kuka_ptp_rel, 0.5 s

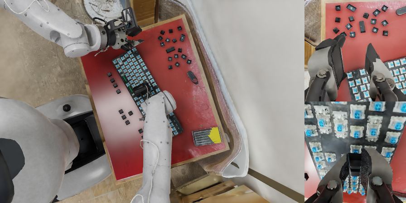R joints -5 -79 -15 -71 -22 -31 68, 420 -22 49, 0 0 -100, 99 15 0, 14. L joints 32 -17 -13 -127 8 45 -12, 460 248 212, 82 -11 -57, -12 -99 1, 23. Camera 383 -48 1068, 3 7 -100, 92 -40 0

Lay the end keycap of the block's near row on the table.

R: PTP_REL {A1 1.08, A2 0.60, A3 0.52, A4 -1.48, A5 1.29, A6 0.26, A7 1.31}
R: GRIP(2.8)
L: GRIP(22.6)
